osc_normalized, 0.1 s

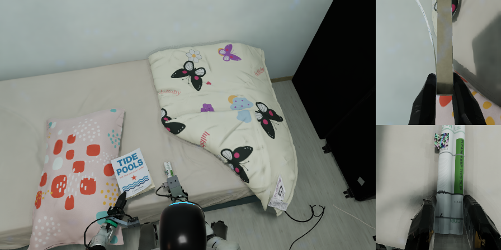R 339 35 10, 72 25 -64, 32 -95 0, 27. L 275 237 133, 93 -34 -11, -10 5 -99, 15. Camera -28 -20 1248, 49 -2 -87, -4 -100 0

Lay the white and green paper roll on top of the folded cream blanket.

[-0.006, -0.024, 0.049, 0.000, 0.002, -0.008, 0.56, 0.000, 0.000, 0.000, 0.000, 0.000, 0.000, 1.00]
